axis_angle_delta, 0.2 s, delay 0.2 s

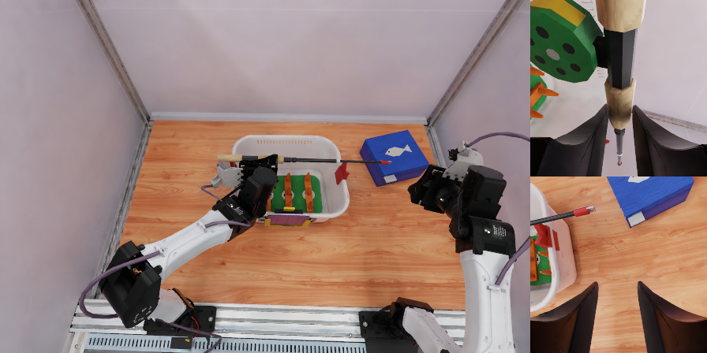R 289 -327 278, 82 1 -57, -12 -97 -20, 39. L 389 53 246, 95 -2 -32, 31 -6 95, 23. Camera -89 48 970, 51 3 -86, 3 -100 -1

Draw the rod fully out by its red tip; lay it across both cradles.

right position: -1.7 -1.3 -1.5; rotation: -0.90 0.13 0.42 9.1; gripper: 4.0
left position: 0.4 -0.4 0.4; rotation: -0.71 -0.70 -0.01 1.4; gripper: 0.0
